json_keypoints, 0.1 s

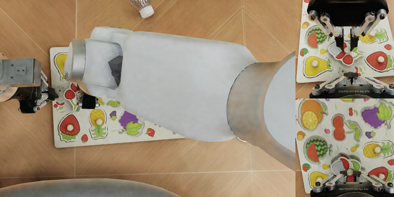R 436 -15 32, 0 13 -99, -100 4 0, 12. L 431 35 18, -1 -43 -90, -100 2 0, 0. Camera 300 -4 846, 15 -19 -97, -3 -98 18
{"right": {"points": [435.7, -31.4, 151.4, 451.7, -16.0, 32.4, 419.9, -14.8, 32.5]}, "left": {"points": [431.9, 86.8, 126.1, 421.2, 35.5, 17.7, 441.2, 35.1, 17.8]}}

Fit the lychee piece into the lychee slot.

{"right": {"points": [436.2, -29.6, 151.1, 450.2, -14.4, 32.0, 422.2, -13.3, 32.2]}, "left": {"points": [429.8, 88.6, 123.7, 418.4, 38.4, 14.8, 438.4, 38.0, 14.8]}}
